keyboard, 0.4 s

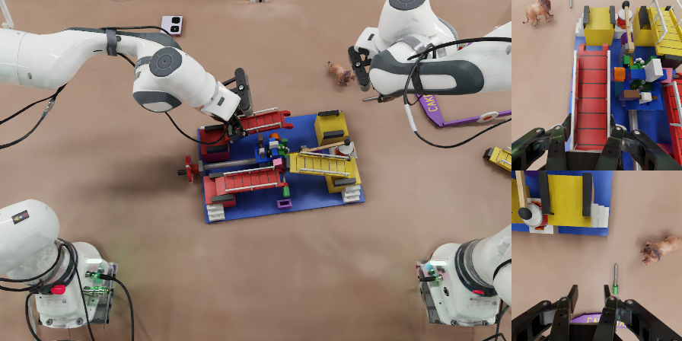R 355 880 576, 16 99 2, -21 2 98, 41. L -42 904 481, 42 91 6, 14 0 -99, 52. Camera 1027, -1 94 35, 100 1 0

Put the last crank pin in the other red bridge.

R> d29 f16 w32 q1 j1 x1 L> a4 f2 s2 x40
